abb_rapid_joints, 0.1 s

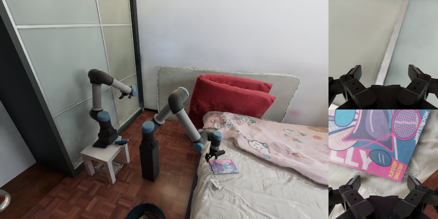R joints -277 -55 107 -141 -90 38, 62 -844 417, 1 1 -100, -70 71 0, 85. L joints -198 -79 117 -114 -36 49, 532 426 629, 11 82 -56, -94 -9 -32, 85. Camera -994 -804 1485, 81 32 -49, 37 -93 0
T_ROB_R: MoveAbsJ [-277.2,-55.5,107.2,-141.5,-89.8,38.4], vmax, fine, tool0;
T_ROB_R: g_MoveTo 84.7;
T_ROB_L: MoveAbsJ [-198.5,-78.5,117.3,-113.8,-35.8,49.0], vmax, fine, tool0;
T_ROB_L: g_MoveTo 84.5;

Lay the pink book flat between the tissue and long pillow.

T_ROB_R: MoveAbsJ [-277.3,-55.3,107.4,-141.7,-89.9,38.3], vmax, fine, tool0;
T_ROB_R: g_MoveTo 84.9;
T_ROB_L: g_MoveTo 85.0;
